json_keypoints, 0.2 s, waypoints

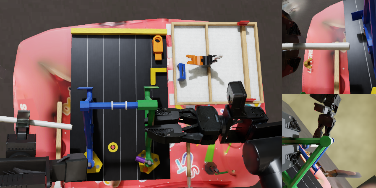R 328 -74 132, 1 100 0, 79 -1 -61, 14. L 336 229 111, 50 23 -83, -87 14 -48, 14. Camera 301 7 858, 14 -8 -99, -1 -100 8
{"right": {"points": [326.7, -193.6, 132.1, 314.5, -73.4, 142.3, 341.4, -73.8, 121.5]}, "left": {"points": [276.1, 200.9, 211.3, 321.5, 231.2, 103.2, 350.6, 226.4, 119.2]}}

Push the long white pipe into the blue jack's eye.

{"right": {"points": [324.3, -192.2, 129.9, 317.3, -72.1, 135.1, 333.0, -72.3, 122.8]}, "left": {"points": [268.6, 194.4, 210.1, 321.0, 223.4, 105.6, 338.2, 221.8, 115.7]}}
